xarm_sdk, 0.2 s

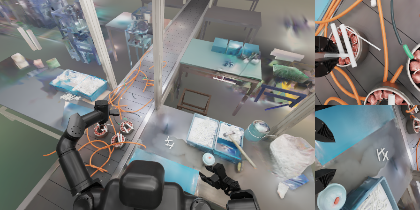R 225 -336 155, 54 45 -71, 64 -77 0, 51. L 517 425 107, -12 27 -95, -92 -40 0, 6. Camera -53 -64 1149, 62 4 -78, 7 -100 0
right.set_servo_cartesian([224.9, -336.5, 155.3, 179.9, -45.1, 40.1])
right.set_gripper_position(462)
left.set_servo_cartesian([517.1, 425.3, 106.6, -180.0, 17.3, -66.3])
left.set_gripper_position(55)

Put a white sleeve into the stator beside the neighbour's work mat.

right.set_servo_cartesian([224.9, -336.5, 155.4, 179.9, -45.1, 40.1])
right.set_gripper_position(470)
left.set_servo_cartesian([523.5, 458.2, 105.7, -179.9, 20.9, -66.9])
left.set_gripper_position(0)
